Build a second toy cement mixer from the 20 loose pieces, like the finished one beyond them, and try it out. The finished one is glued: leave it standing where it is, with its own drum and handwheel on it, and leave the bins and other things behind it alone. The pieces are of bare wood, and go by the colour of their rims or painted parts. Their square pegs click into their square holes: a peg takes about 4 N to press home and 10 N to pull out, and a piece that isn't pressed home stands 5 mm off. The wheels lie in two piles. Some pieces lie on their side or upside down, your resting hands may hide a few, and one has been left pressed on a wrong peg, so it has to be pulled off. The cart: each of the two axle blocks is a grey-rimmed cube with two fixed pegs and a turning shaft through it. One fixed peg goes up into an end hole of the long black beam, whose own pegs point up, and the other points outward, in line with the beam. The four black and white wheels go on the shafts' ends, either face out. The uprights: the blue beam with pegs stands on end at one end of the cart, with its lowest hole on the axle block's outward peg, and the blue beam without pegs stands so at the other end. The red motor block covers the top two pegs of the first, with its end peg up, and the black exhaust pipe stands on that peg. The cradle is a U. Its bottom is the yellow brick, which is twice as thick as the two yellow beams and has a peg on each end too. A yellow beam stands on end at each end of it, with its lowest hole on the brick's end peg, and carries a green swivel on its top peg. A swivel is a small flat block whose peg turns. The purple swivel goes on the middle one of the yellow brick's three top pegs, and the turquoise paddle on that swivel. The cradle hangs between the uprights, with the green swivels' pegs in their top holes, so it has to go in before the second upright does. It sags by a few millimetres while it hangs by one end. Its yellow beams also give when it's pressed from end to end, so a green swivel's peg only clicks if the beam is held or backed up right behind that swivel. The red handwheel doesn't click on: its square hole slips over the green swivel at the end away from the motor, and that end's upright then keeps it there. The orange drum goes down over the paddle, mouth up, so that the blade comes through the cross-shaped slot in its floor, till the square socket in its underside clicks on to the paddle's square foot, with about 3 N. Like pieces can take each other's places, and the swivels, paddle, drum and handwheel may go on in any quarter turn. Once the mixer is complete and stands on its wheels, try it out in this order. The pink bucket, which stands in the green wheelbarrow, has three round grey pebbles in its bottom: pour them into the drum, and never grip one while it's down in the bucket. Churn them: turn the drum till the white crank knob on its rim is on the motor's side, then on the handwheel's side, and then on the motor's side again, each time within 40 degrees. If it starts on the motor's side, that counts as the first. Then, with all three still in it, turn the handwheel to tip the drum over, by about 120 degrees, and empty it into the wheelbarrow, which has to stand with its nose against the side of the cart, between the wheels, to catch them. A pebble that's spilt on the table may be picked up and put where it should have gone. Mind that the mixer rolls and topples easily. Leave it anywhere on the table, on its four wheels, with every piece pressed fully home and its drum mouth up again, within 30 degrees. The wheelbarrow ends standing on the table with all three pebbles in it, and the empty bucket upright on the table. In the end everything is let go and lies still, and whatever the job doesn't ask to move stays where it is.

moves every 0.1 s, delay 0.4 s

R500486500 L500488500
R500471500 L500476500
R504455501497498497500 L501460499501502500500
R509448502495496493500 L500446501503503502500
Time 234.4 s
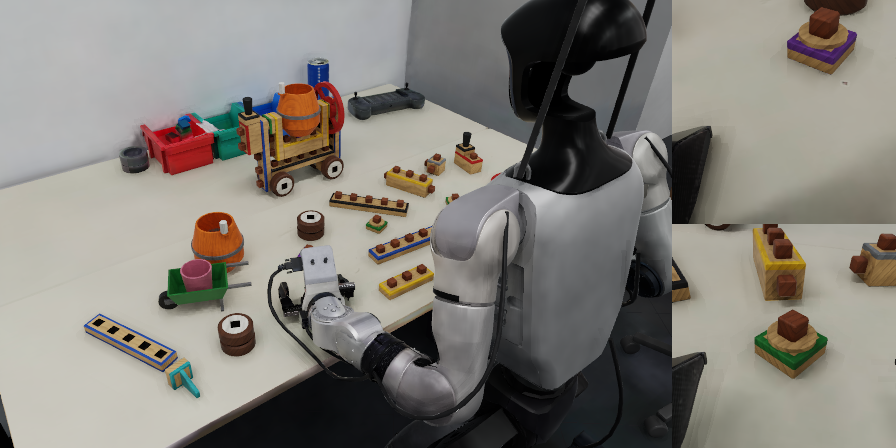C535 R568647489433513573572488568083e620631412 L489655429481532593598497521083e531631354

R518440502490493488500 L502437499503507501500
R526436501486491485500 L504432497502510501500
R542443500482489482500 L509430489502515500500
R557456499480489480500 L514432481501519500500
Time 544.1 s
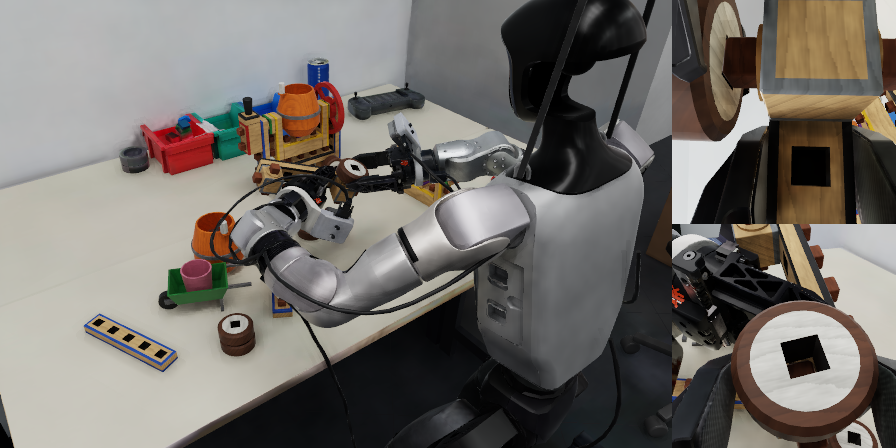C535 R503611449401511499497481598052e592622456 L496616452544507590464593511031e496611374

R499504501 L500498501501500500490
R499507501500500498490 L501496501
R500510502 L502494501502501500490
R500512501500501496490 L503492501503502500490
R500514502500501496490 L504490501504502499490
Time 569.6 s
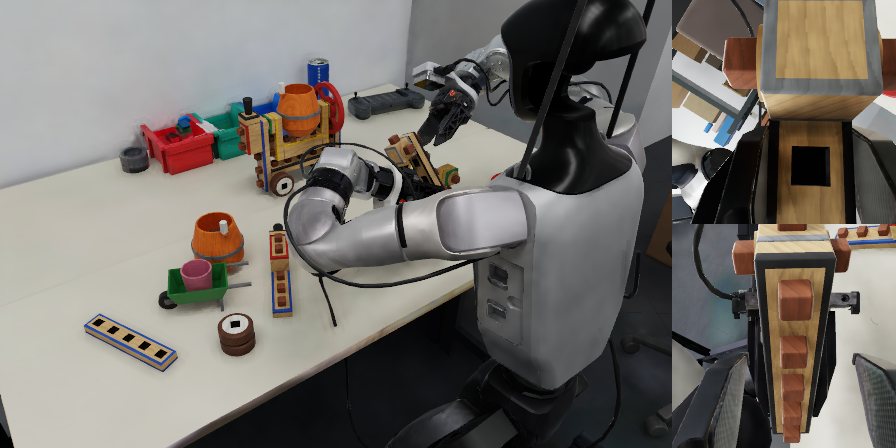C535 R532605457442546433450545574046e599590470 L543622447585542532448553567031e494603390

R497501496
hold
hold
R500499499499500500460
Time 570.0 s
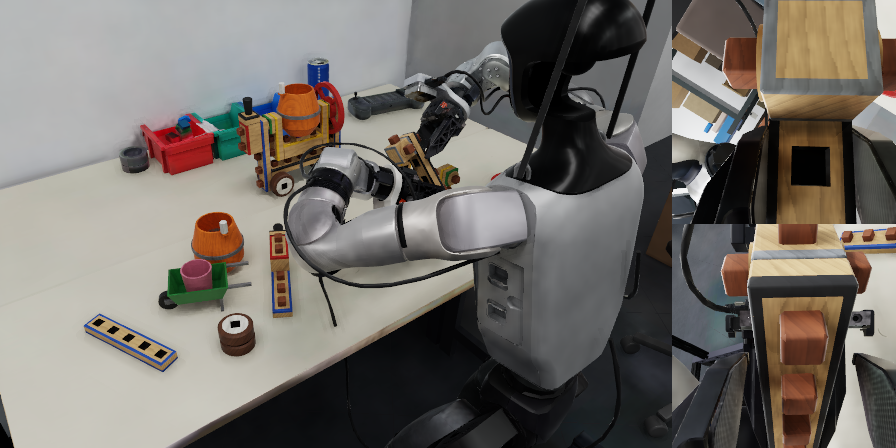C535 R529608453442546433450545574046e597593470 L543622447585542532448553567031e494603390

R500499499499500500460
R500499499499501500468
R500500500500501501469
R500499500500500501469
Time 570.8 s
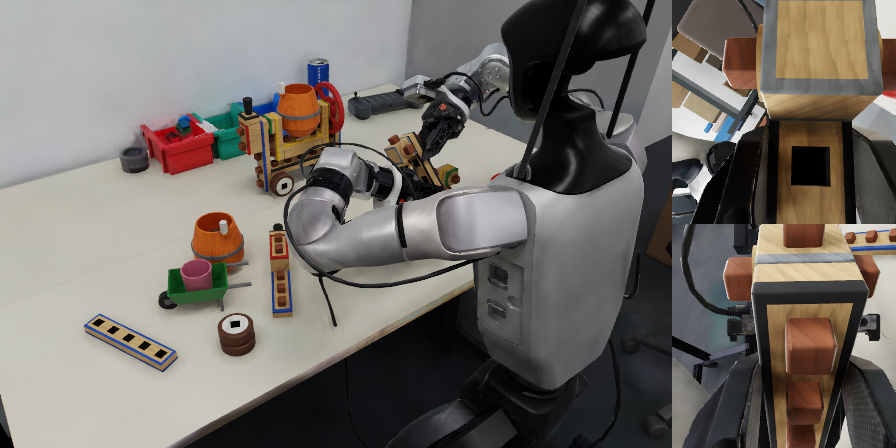C535 R529608452442546433450546574031e596594469 L543623447585542532449553567031e494603390

hold
L500500500500500500515
L500500500500500500515
L500500500500500500513
L500501498
L500501498
L500501498
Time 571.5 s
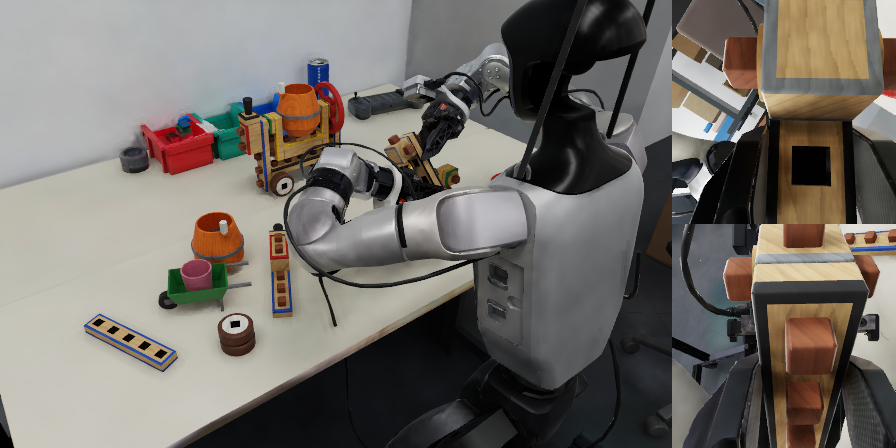C535 R529608452442546433450545574031e596594469 L543622447585542532448553568037e494603390

L500502498
L500502498
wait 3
R505495505501504500490 L489496496
R510490510503509501490 L479491492
R517483518507515502490 L471489493494496498500
R520478522508519503490 L470491495489493496500e494479491
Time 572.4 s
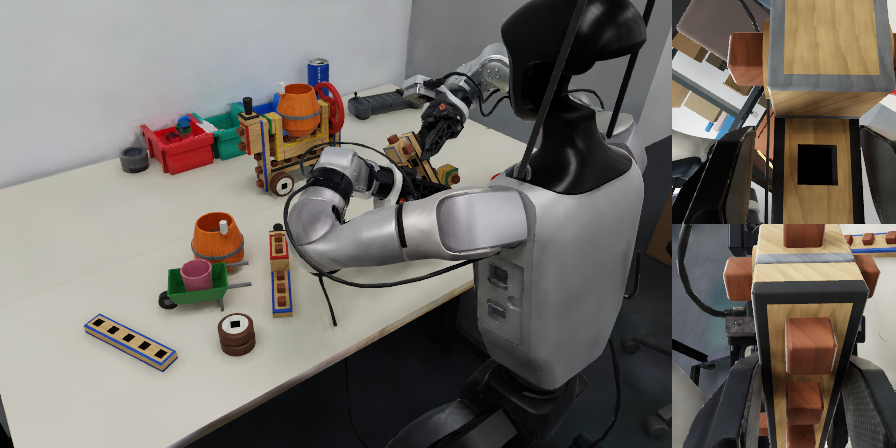C535 R529608452441546433450545574031e597594469 L543622447585542532449552568044e494603390

R524475526510523504490 L482499502479488491500e497486501
R526475528510525505490e542483487 L492509506472484488500
R528480530511526505490e547482481 L500516509467481485506
R527485530511526505490 L500516510467481486506
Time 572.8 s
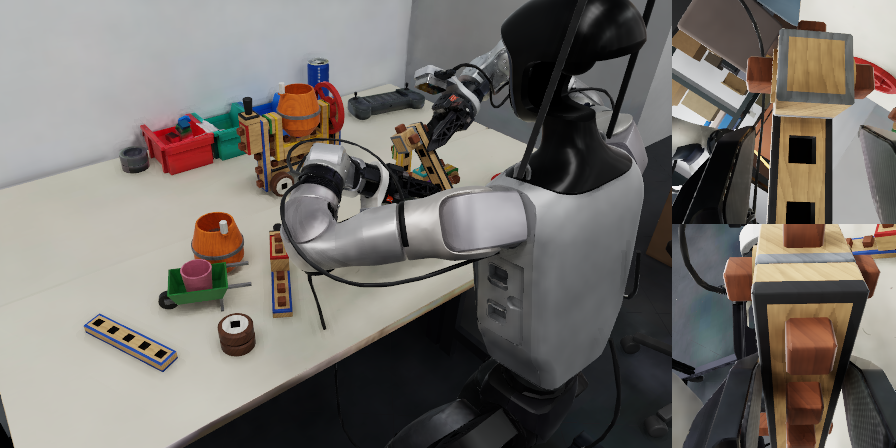C535 R534603458431548445461540583031e604591468 L535619445585542533447557563044e493600388

R525491527511525506490 L500514510467481486506
R526490530513526507490 L500514510467481486500
R524488531515525508490 L500513510467481485500
R523481532517525509490 L501513510467481485500
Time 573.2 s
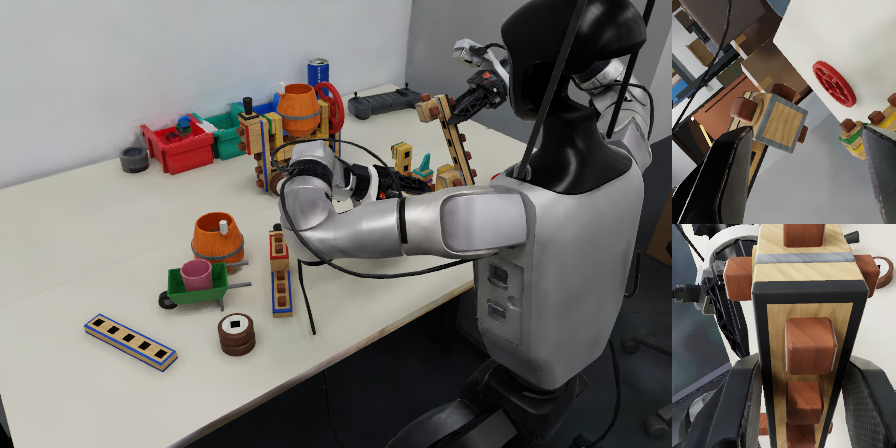C535 R544597468418550472486529594031e617587464 L533622447584541535447578534048e493598390

R526480534518526509490 L501512511467481485500
R531489535515528505490 L501512512468480485500
R532494535514529504490 L500513513468479485506
R532496534513529503490 L500514512467479485506
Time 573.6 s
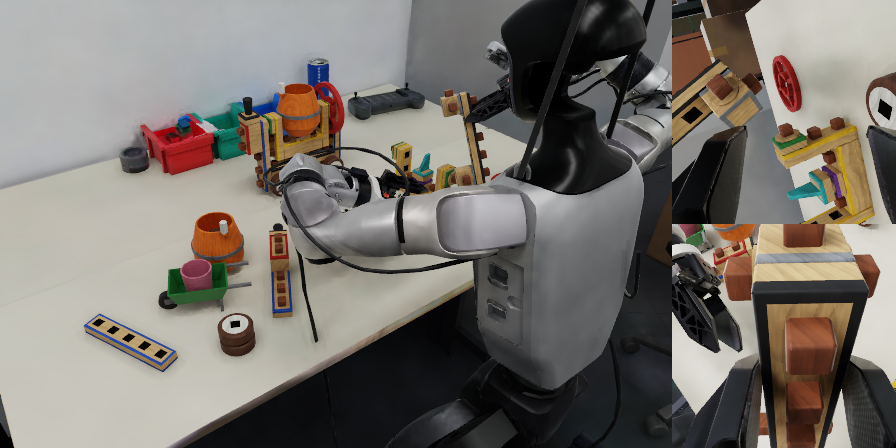C535 R556597479412546507517518597031e630590454 L533628451582543538460590484052e494601394

R532498534512528503490e510518482 L500515513467480485506
R533501534512528503490e508517482 L502515512467480485500
R534507536513529503490 L501515513467480486500
R534512536514530504490 L500515512467480486500
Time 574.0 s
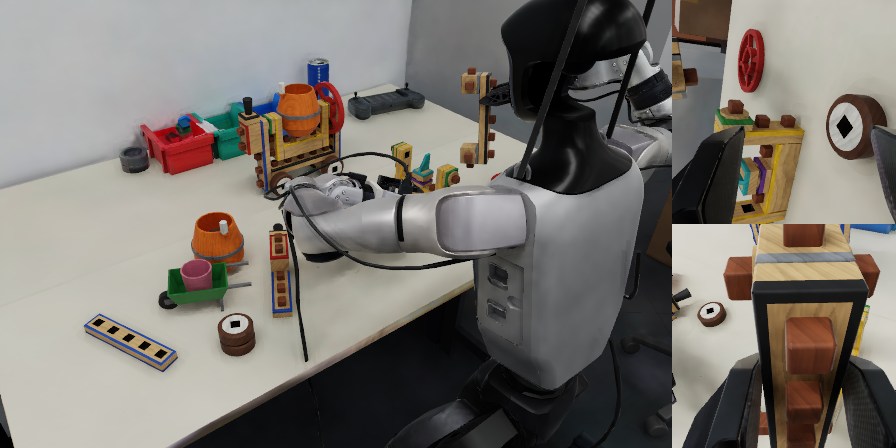C535 R567594490417536542547506588031e633600450 L533633455579545541482581445057e495601396

R533525535513529502490 L499515512467480486500
R532535533511528500490 L500515512467480486500
R528540528510524498490 L500515511467481487506
R523537523510520498490 L500515511468481487506
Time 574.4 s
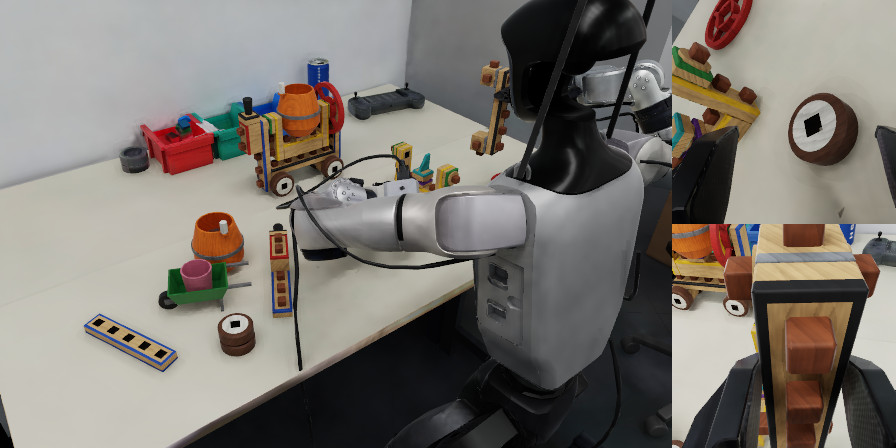C535 R578596500433525570572501569031e633610443 L534638459578547541510555417059e496602397

R517530518509515498490 L500514509472484489505e506506508
R513525514507512498490 L499512508476486491500
R507515507504507497490 L497506506487491495500
R502508502502503497490 L497502503494495498500
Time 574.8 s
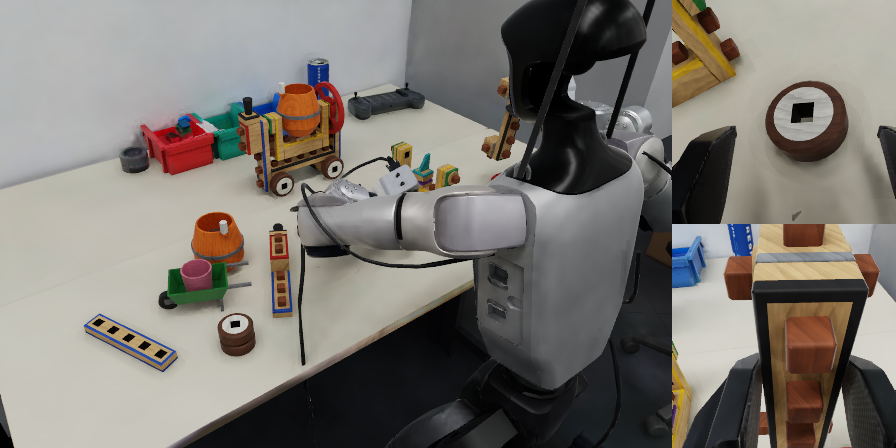C535 R589607509455516588589499546031e630621436 L534643462577550540534522409063e497602399

R499502499502500497490 L498499502
R499502499501500497490
R499502498
R498503498
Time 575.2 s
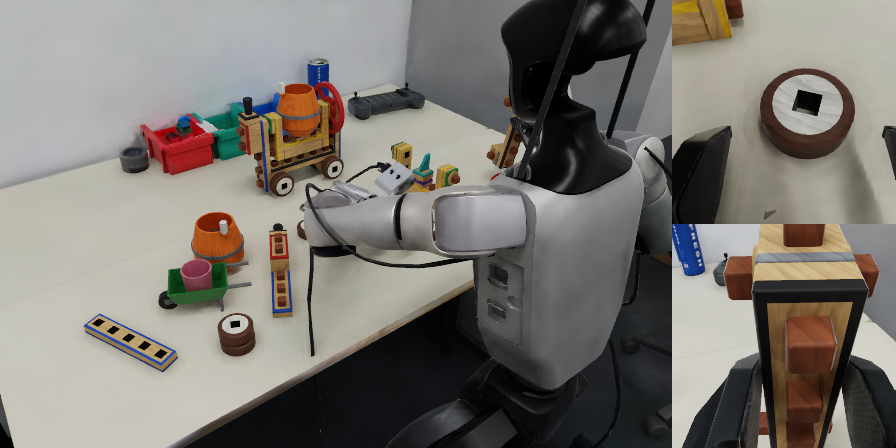C535 R593614513467510594594498533031e626627430 L535646464576552539547496412066e498604402

R498502498
R498502498
R498502498
R498502498
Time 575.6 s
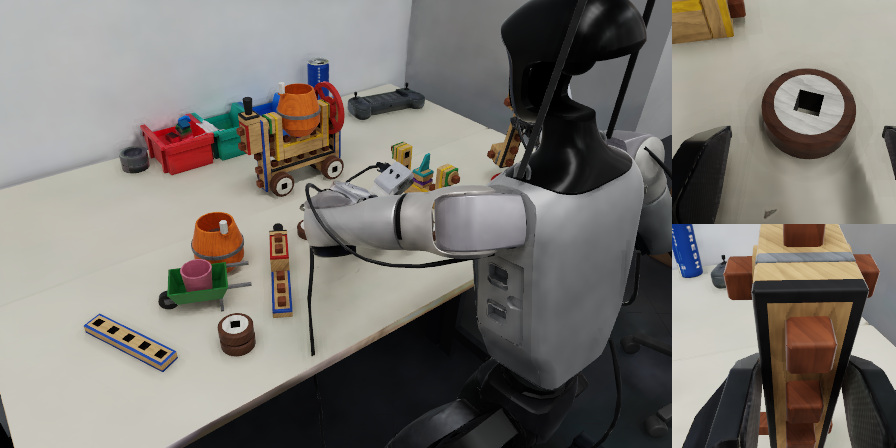C535 R594614514468509594594497533031e626627430 L534646464576552539548496413066e498604402

R498502498
R498502498
R498502498
R499500498
hold
R499499498
R499499498
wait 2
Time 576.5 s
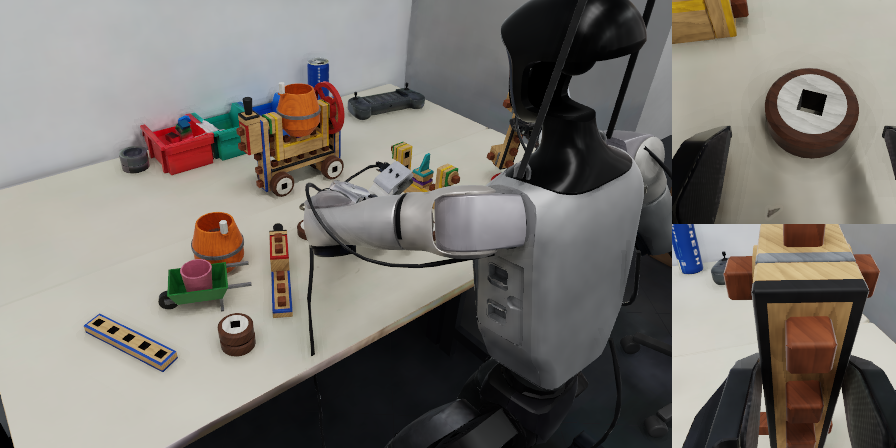C535 R593615513467510594594496533031e626627430 L534646464576552539548496413066e498604402

hold
hold
hold
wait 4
L507509502
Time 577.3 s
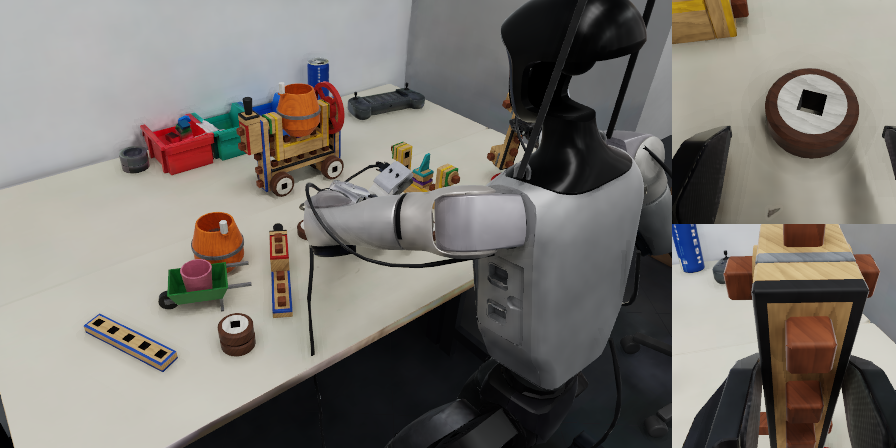C535 R593615513467510594594495534031e627627429 L534646464576552539548496413066e499604402

L513517503
L516521505
L515522504
L513519505
L512517504
L507511502
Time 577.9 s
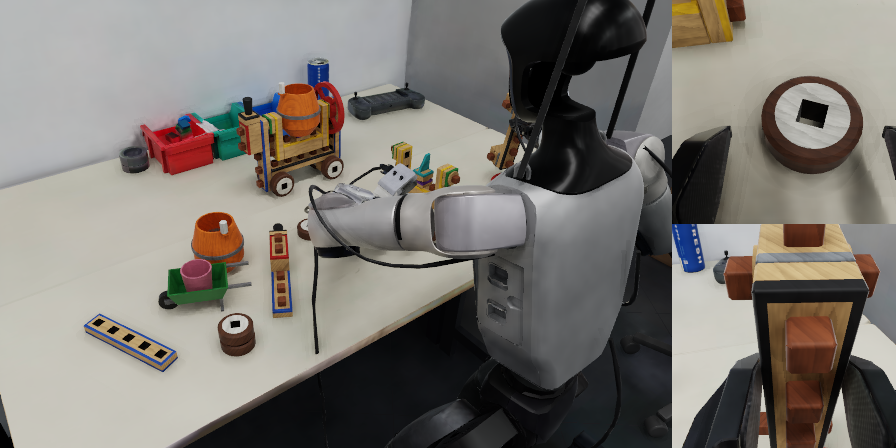C535 R593615513467509594594495534031e627627429 L537649465576551540548495413066e500606403

L504507499
L502504498
L502504497
L503504497
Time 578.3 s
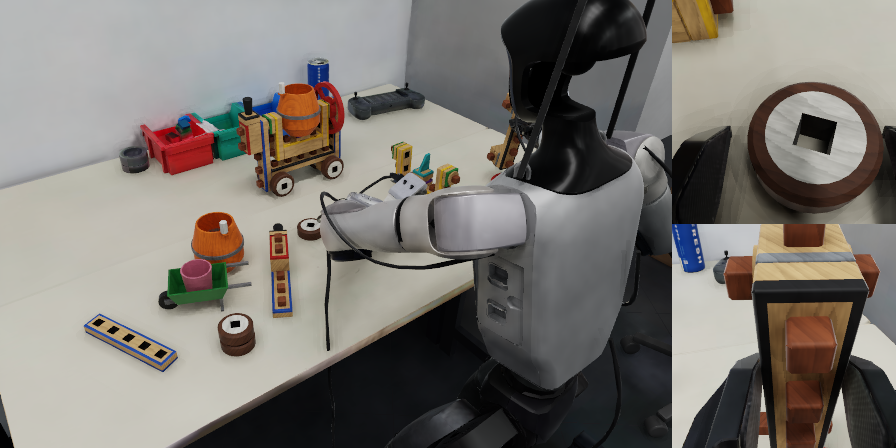C535 R593615513467509594594495534031e627627429 L542654468576551540549495413066e504609406

L503504497
L502504497
L502504497
L503504497
L503504497
L503504497
L503503497
L503503496
L503503496
L503504496
L501504497
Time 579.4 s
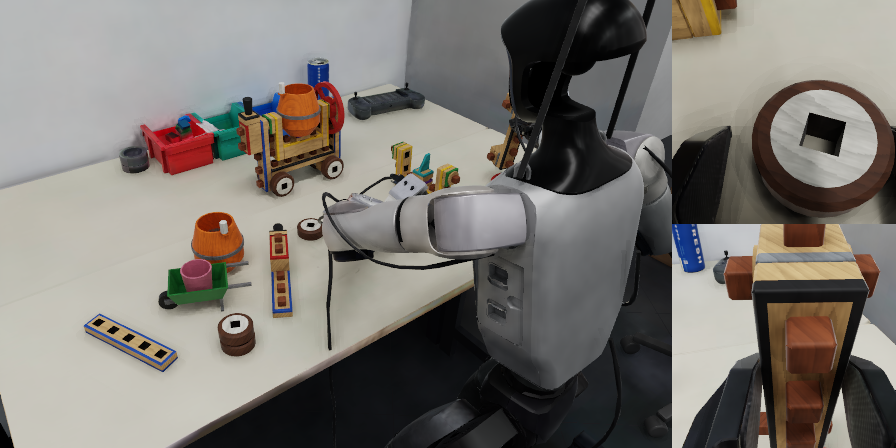C535 R593615513467509594594495534031e627627429 L542655468575552540549496413066e504610406

L501504497
L502504497
L502504497
L502504497
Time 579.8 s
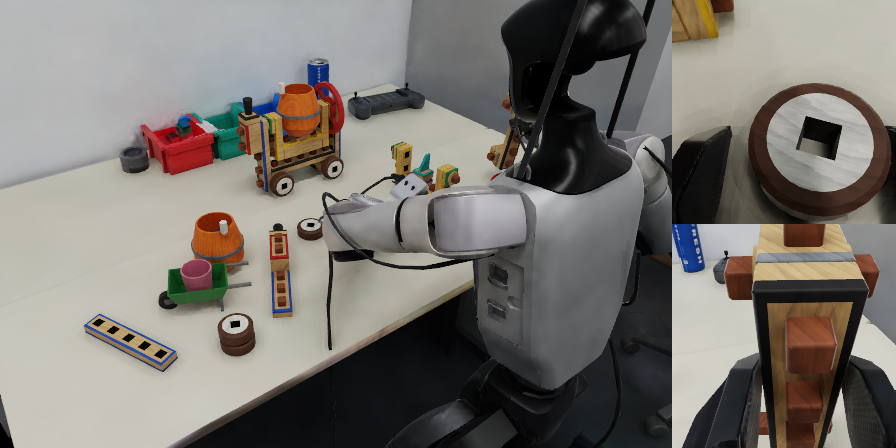C535 R593615513467509594594495534031e627627429 L542654468576552540549496413066e504610407

L502504497
L502504497
L503504496
L503503496
L503503496
L502504497
L501504497
L501504497
L503503497500502501460
L503503496500502501460
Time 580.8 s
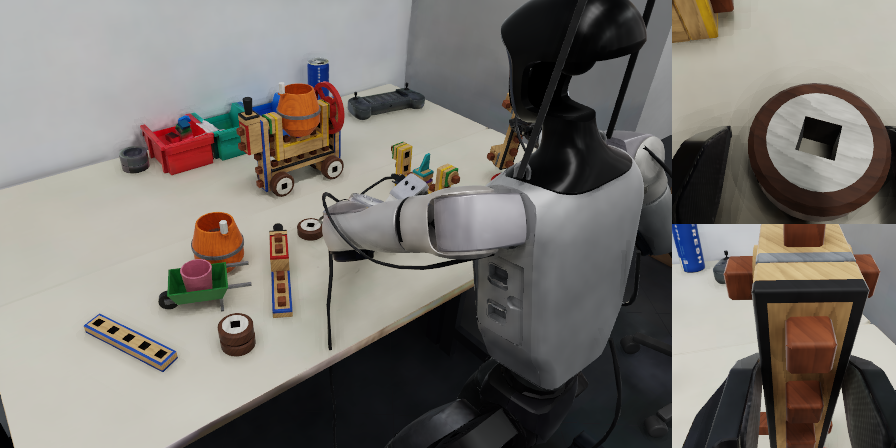C535 R593615513467509594594495534031e627627429 L542654468576551540549496413066e504610407

L503503496500501500460
L503503497499501500460
L501503497499501500460
L501504497499501500460
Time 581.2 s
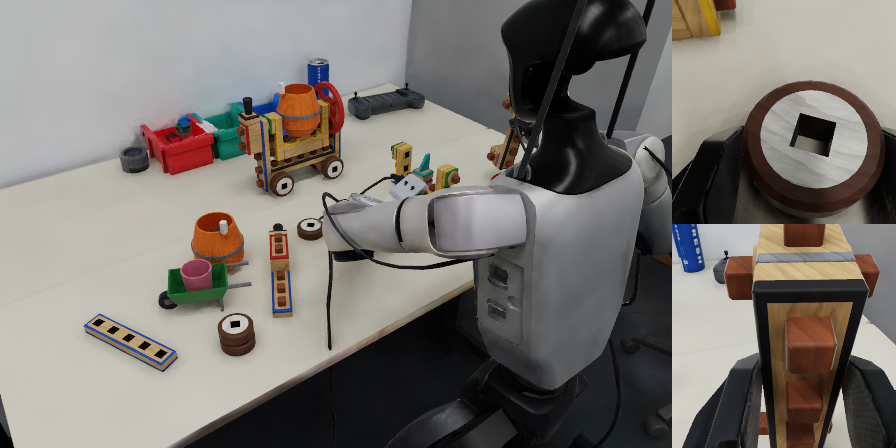C535 R593615513467509594594495534031e627627429 L542655468575552540549496413051e504610406

L501503497
L501503498
L501503497
L501504498
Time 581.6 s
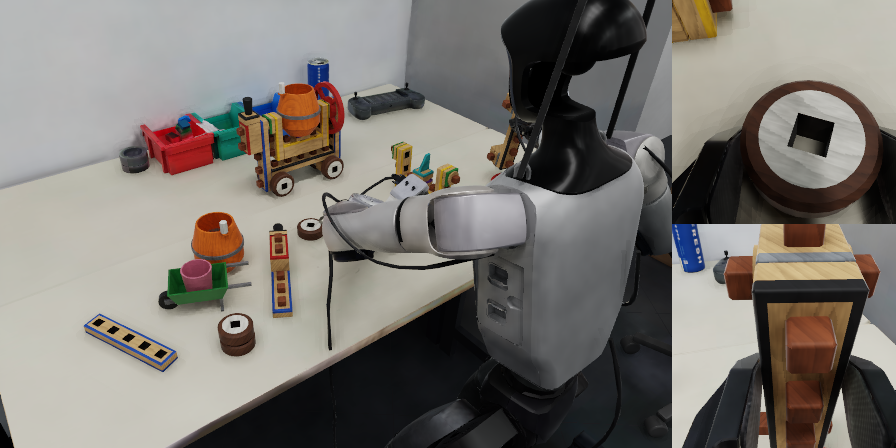C535 R593615513467509594594495534031e627627429 L542655468576552540549496413051e504610406

L501503498
L501503498
L502503497
L502504497
L501504497
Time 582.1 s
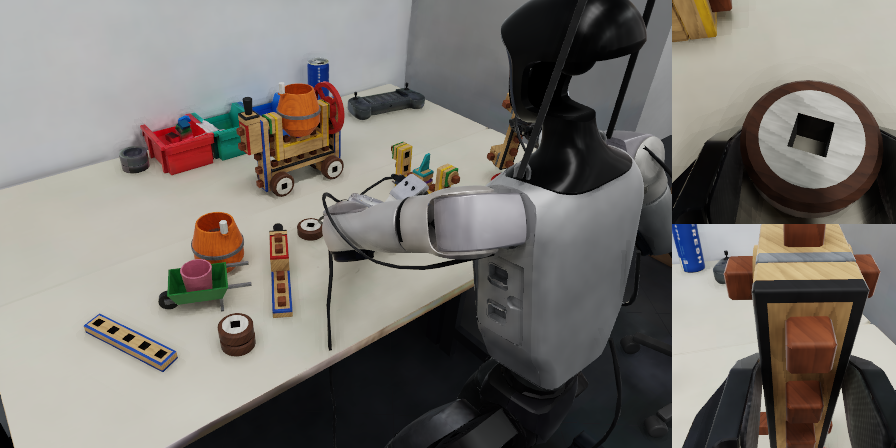C535 R593615513467509594594495534031e627627430 L542655468576551540548496413051e504610406

L501503497
L502503497
L501504497
L501503497
L501503497
L501504497
L501504497
L501503497
L501503497
L501504497
L501504497
L501503497
L501503497
L501504497
L501503497
L501503497
R487495495504497496490 L499490496500499500490
R474490489507494492490 L497476496
R454482481513490486490 L480469489503489498490
R442477477517487483490 L467469484507480496490
R432477481522484482490 L452471476509472494490
R429479487525482482490 L451469475511470493490
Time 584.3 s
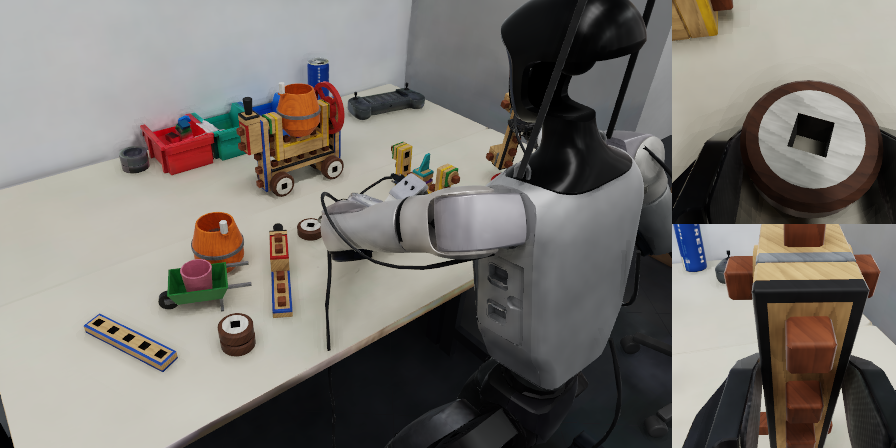C535 R589613511464508593593490536031e627626431 L540652467575553541550497414051e501608403

R429484492527480483490 L447465476514468492490
R432490494528480484490 L446464477515467492490e499488442
R443500475527478484490 L443464477515467493490e504487449
R453507456525476484490 L440462478515467494490
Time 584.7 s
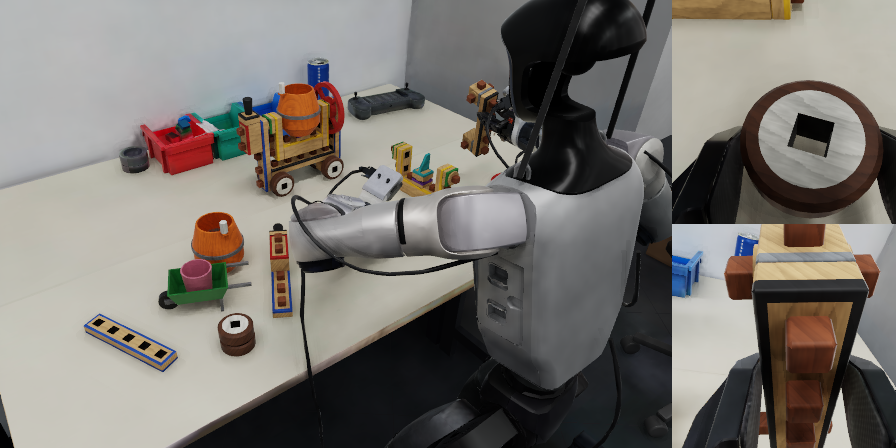C535 R570605505450496587582466546031e626624437 L525644461561548563571501430051e494602389

R467514437523474484490 L438459478515466495490
R476516429521474485490 L437462476514466494490
R491526435521472486490 L472476485502485494490
R500534446521470486490 L507488495491504495490
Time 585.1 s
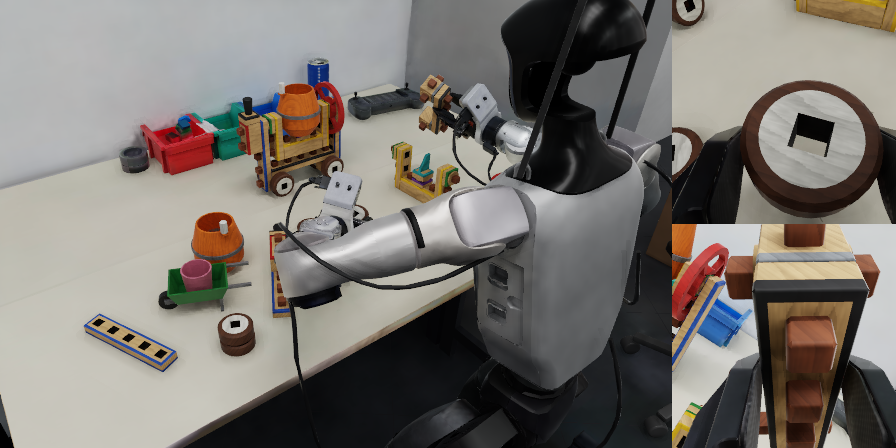C535 R547600499428482568561436547031e623620448 L505635450532534589594502465051e493597370

R509539464518472486490 L542506505482522496490
R513539475515475488490 L556518507478529498490
R511527486510483492490e501496501 L562525509477533498490
R508517493506490496490 L562526508476534500490
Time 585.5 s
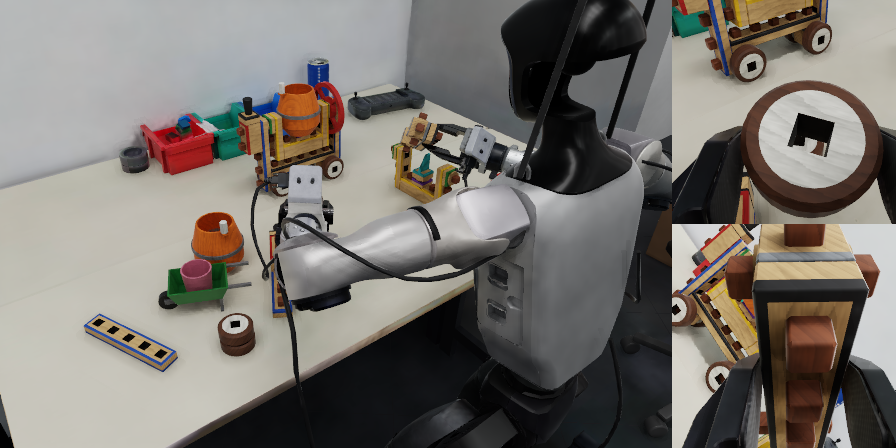C535 R540609477408485537531416544031e628614447 L489624444505524597600500494051e495590362

R503505499502496499490 L560526508476534501490
R501501502 L556527507476533502490e496518555
R500498504 L554528506476531501490e503516561
R500497505 L549525507477530502490
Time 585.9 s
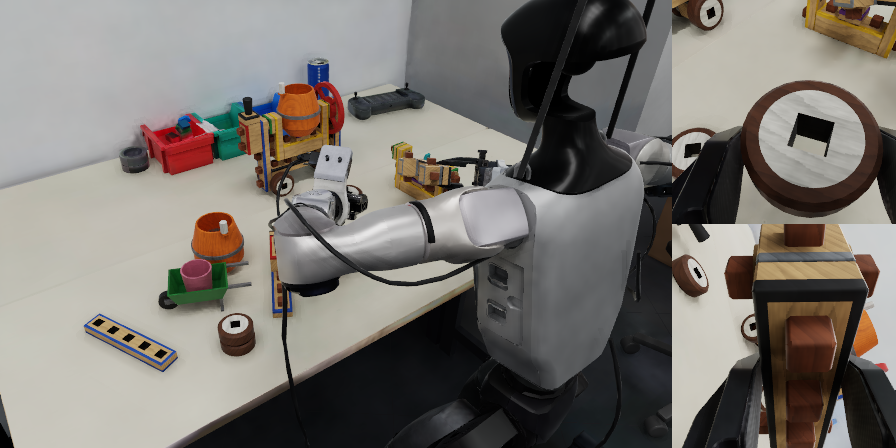C535 R544621467400495507507406534031e631610447 L511626450544544578589490456051e493590371

R500497505 L538517508482525503490
R500497505 L531517506483520502490
R499497505 L517505505490511501490
R499497505 L505495506495504502490
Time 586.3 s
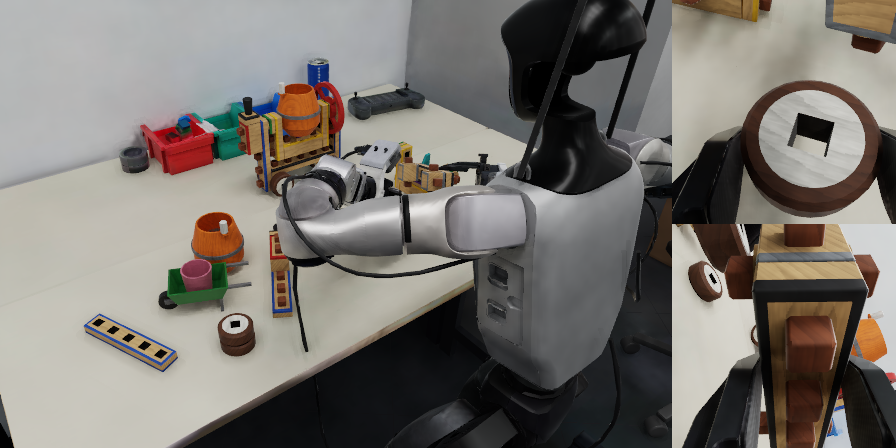C535 R544622466400496505505406534031e631610447 L532632455569559541564475427051e493595390

R499497505 L497494504
R500497505 L500497501
R500497505
R500497505
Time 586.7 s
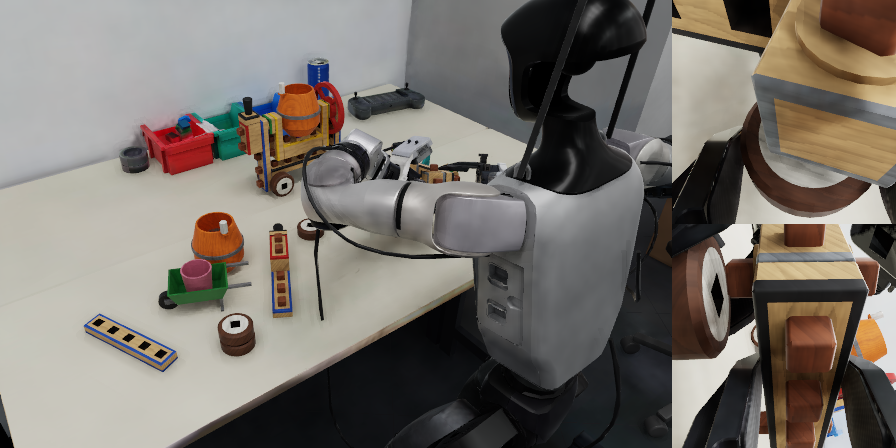C535 R544622466400496505505406533031e631610447 L541634458574564520550466421051e498594404

R500497505
R500497505
R500498504
R500498503
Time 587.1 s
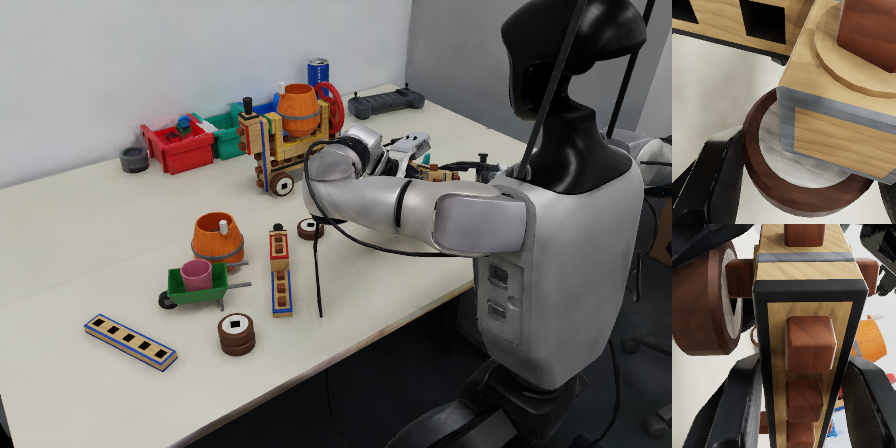C535 R544622466400496505505406533031e631610447 L540633458573565519551466421051e498593405

R500499502
hold
hold
hold
L501501499499506497490
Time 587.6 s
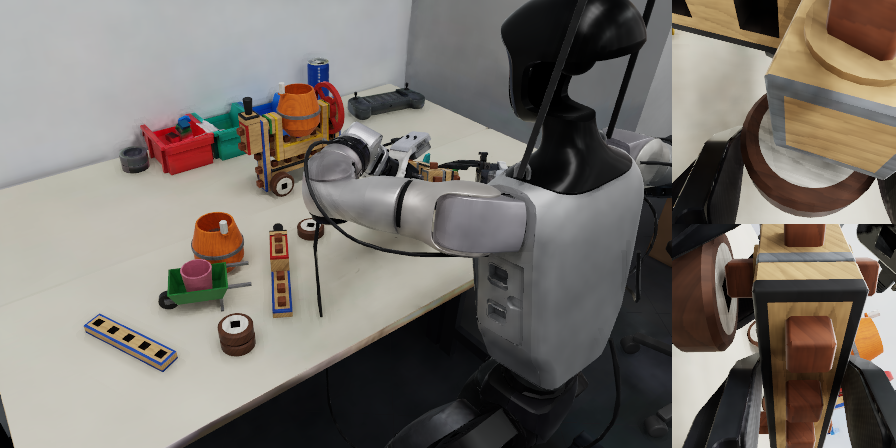C535 R544622467400496506506406533031e631610447 L540632458574565519551466421051e498593405

L501501498499512495490
L500502498499516494490
L498502496499517494490
L498502496499518494490
L498503496500518494490
L497503496500517494490
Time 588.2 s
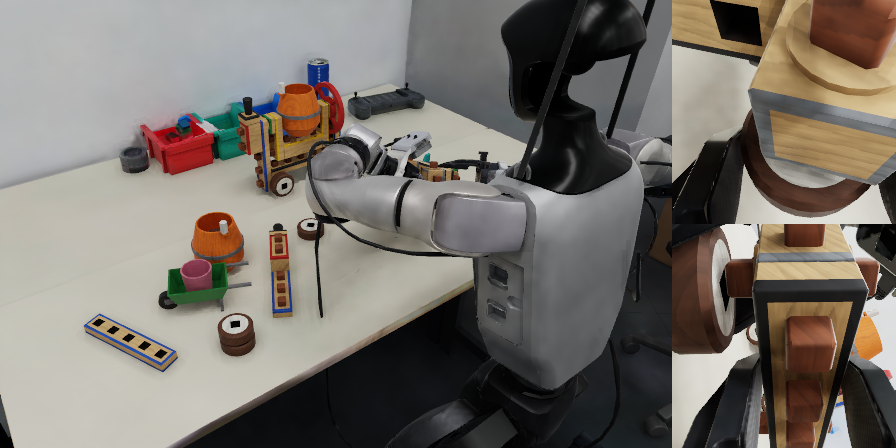C535 R544621467400495506506406533031e631610447 L541632458579561509539462416051e500594408

L496503496499516494490
L495504496499510497490
L495504498499504499490
L495502498
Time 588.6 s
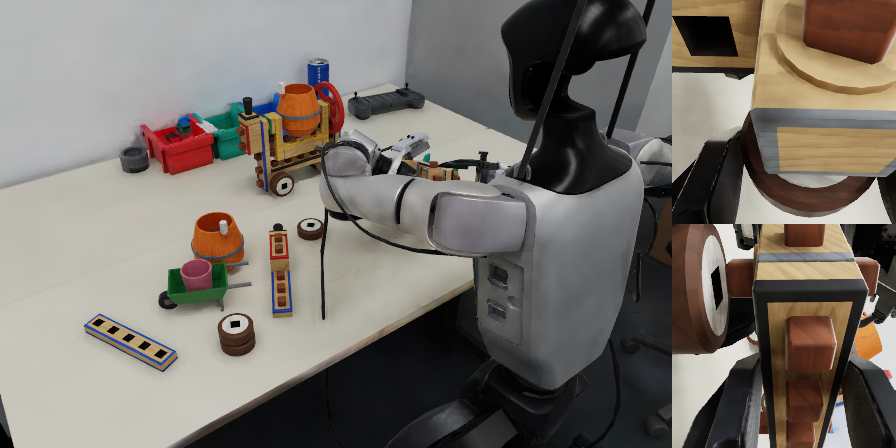C535 R544621467400495506506406533031e631610447 L542632458584554491516459410051e505597413

L498502499
L499502499
L499502499
L500502499
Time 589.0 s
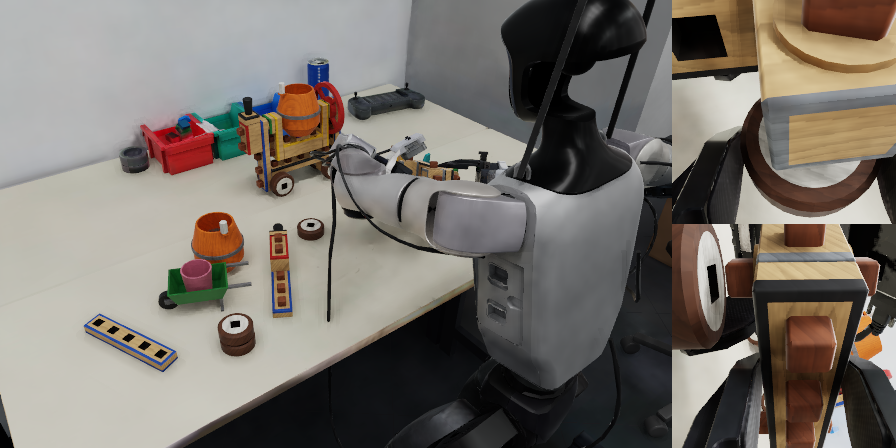C535 R544621467400495506507406533031e631610447 L541633457585550484507458409051e509598416

hold
hold
hold
hold
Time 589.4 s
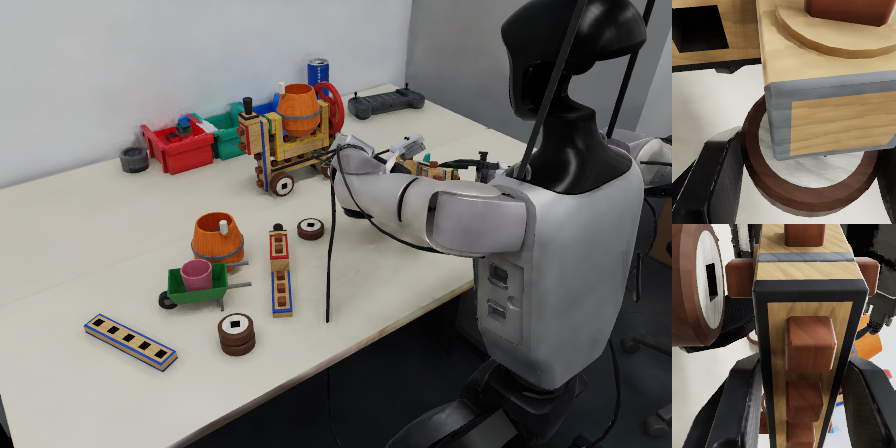C535 R544621467400495506507406533031e631610447 L541633457585550484507458409051e509598416

hold
hold
hold
hold
L500496501
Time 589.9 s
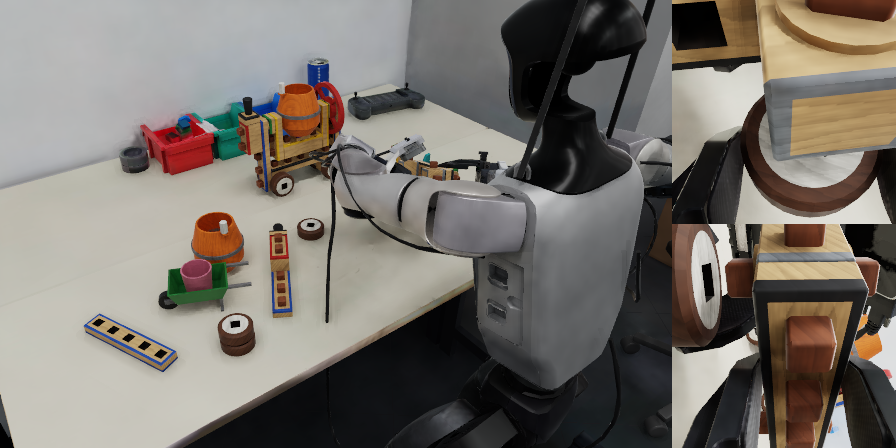C535 R544621467400495506507406533031e631610447 L541633457585550483507458410051e509598416

L499492502
L499492502
L499494502
L498496502
L498494503
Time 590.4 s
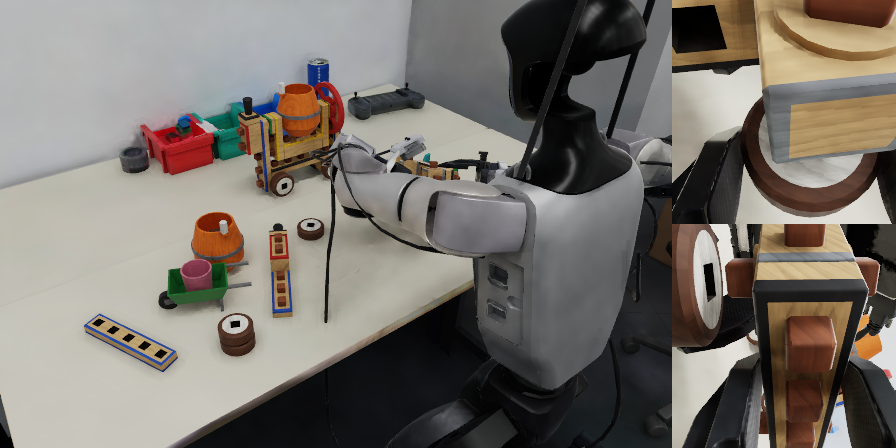C535 R544621467400495506507406533031e631610447 L541633457585551483507458409051e509598416

L499496502
R500502499 L499497502
R500503499 L499498502
R500503499 L499498502e498503498
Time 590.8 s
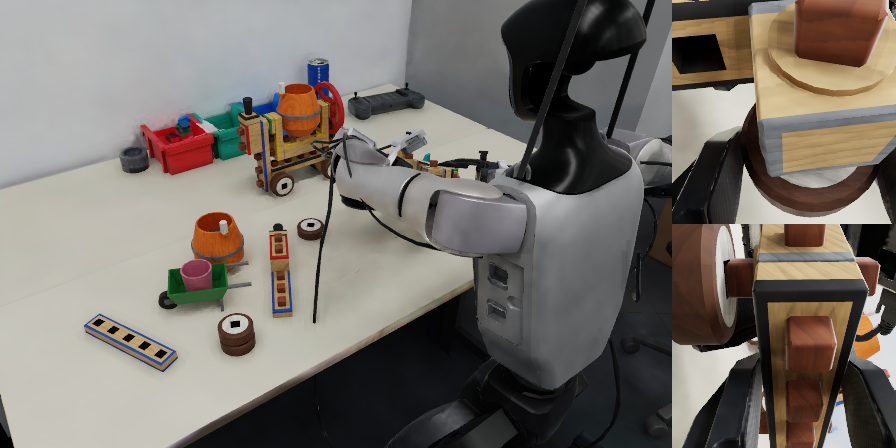C535 R544621468400494507508406533031e631610447 L541631458584551482507457410051e509595417

R500503499 L499498501e497504497
R500502499 L499498501e497504497
R500502499 L499497502
R500502499 L498497502
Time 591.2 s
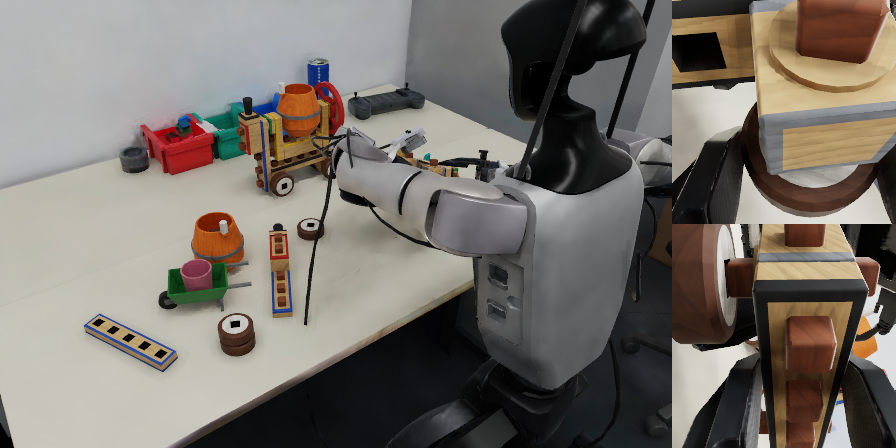C535 R544621468400494507508406533031e631610447 L541630458584551482507457410051e510594418

R500502499 L499497502
R500502499 L499498502e498503498
R500503499 L499498502e498504498
R500503499 L499498502e497504497
